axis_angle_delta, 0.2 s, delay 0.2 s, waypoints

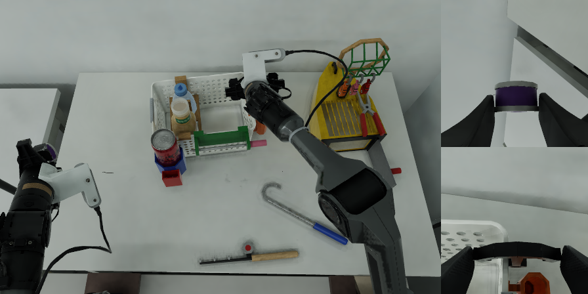R 546 -38 135, 74 5 -67, 12 -99 6, 71. L 273 383 257, 78 34 -53, -54 -8 -84, 36. Camera 3 14 854, 44 3 -90, 2 -100 -3

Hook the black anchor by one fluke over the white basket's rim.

right position: 0.0 0.0 -0.1; rotation: 0.76 0.54 0.36 0.1; gripper: 8.8
left position: -0.1 -1.0 0.7; rotation: 0.75 -0.53 -0.41 0.1; gripper: 2.5
